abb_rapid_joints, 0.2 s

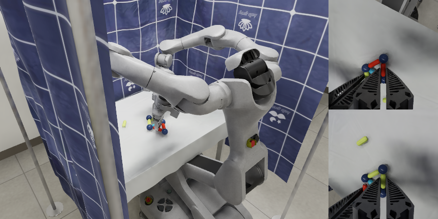R joints 33 -16 -120 -70 162 -61 -28, 459 47 27, -13 28 -95, 41 -86 -31, 18. L joints -55 41 138 -149 -3 37 -49, 380 96 38, 28 -4 -96, -42 89 -15, 16. Camera -465 763 889, 63 -53 -56, -65 -76 0
T_ROB_R: MoveAbsJ [32.7,-15.6,-119.7,-69.6,161.7,-61.3,-28.2], vmax, fine, tool0;
T_ROB_R: g_MoveTo 17.8;
T_ROB_L: MoveAbsJ [-54.9,41.4,137.6,-149.0,-3.3,37.4,-48.8], vmax, fine, tool0;
T_ROB_L: g_MoveTo 15.9;

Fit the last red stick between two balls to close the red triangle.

T_ROB_R: g_MoveTo 13.8;
T_ROB_L: MoveAbsJ [-55.1,41.6,137.8,-149.0,-3.1,37.2,-48.8], vmax, fine, tool0;
T_ROB_L: g_MoveTo 0.2;
